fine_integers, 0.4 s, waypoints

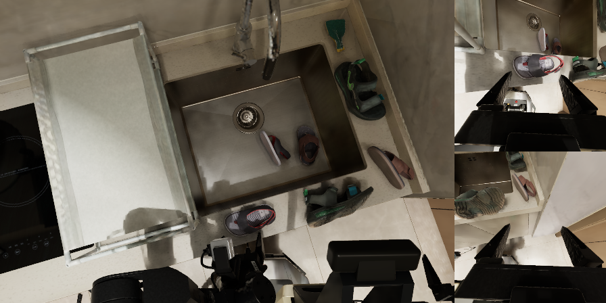R 139 -330 348, 85 0 -53, 1 -100 3, 95. L 189 139 294, 68 -18 -71, 15 -91 38, 88. Camera 295 194 1054, 14 -3 -99, -2 -100 3
13856,-32968,34772,27289,405,15154,9460,18903,13934,29369,26217,4059,10064,8785

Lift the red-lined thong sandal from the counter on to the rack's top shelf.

22030,-29179,35834,30256,2481,12190,2760,18886,13938,29358,26205,4073,10064,5366
